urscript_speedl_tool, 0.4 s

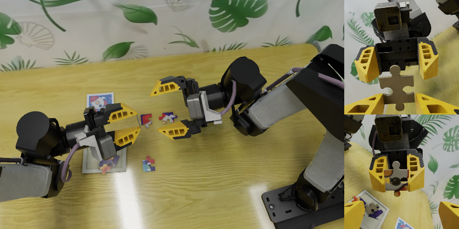R -27 577 257, -95 -5 -30, -22 -59 78, 72. L -81 581 237, 96 -1 28, 21 64 -73, 29. Camera 753, 0 92 40, 100 0 0

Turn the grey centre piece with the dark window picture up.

speedl(in_tool([-0.001, 0.000, 0.001, -0.01, -0.01, 0.01]), a=5) # right
rq_move(58) # right
speedl(in_tool([0.001, 0.000, -0.001, -0.01, 0.00, -0.01]), a=5) # left
rq_move(186) # left
